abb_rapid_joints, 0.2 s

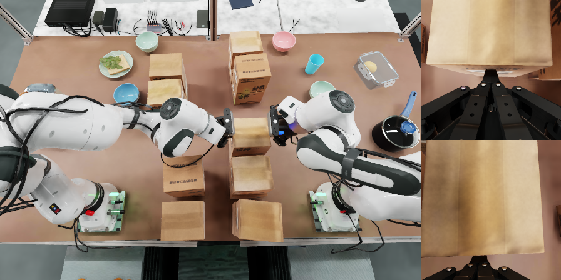R joints 33 -38 22 -167 30 145 -62, 232 -221 222, 13 26 -96, 99 3 14, 0. L joints -44 5 -28 -138 -25 174 42, 229 -49 220, 10 -52 -85, -100 -5 -8, 1. Camera -96 15 1025, 36 1 -93, 0 -100 -1
T_ROB_R: MoveAbsJ [32.6,-37.5,22.3,-167.1,30.0,145.5,-62.3], vmax, fine, tool0;
T_ROB_R: g_MoveTo 0.0;
T_ROB_L: MoveAbsJ [-43.8,5.4,-27.7,-138.2,-25.3,173.8,41.5], vmax, fine, tool0;
T_ROB_L: g_MoveTo 0.5;

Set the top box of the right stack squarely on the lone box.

T_ROB_R: MoveAbsJ [34.4,-32.6,23.2,-163.9,32.3,148.2,-62.1], vmax, fine, tool0;
T_ROB_L: MoveAbsJ [-44.9,9.6,-28.2,-134.7,-24.9,177.6,41.4], vmax, fine, tool0;
T_ROB_L: g_MoveTo 0.0;
